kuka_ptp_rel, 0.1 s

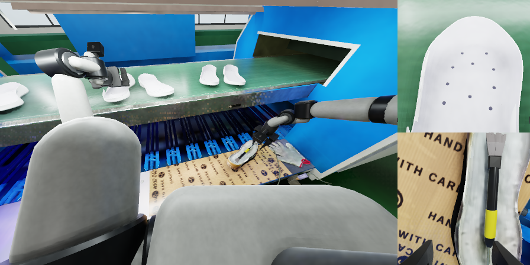R joints -72 60 -87 -85 -4 -28 -59, 421 -250 -228, -15 19 -97, 76 65 1, 40. L joints -20 32 35 -121 53 84 13, 576 424 42, 85 17 -50, 19 -98 0, 89. Torso joints 709. Base. Camera 63 61 240, 69 0 -72, 0 -100 0

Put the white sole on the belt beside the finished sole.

L: PTP_REL {A1 1.35, A2 -0.04, A3 3.74, A4 -3.84, A5 -0.97, A6 2.18, A7 -6.03}
L: GRIP(89.6)
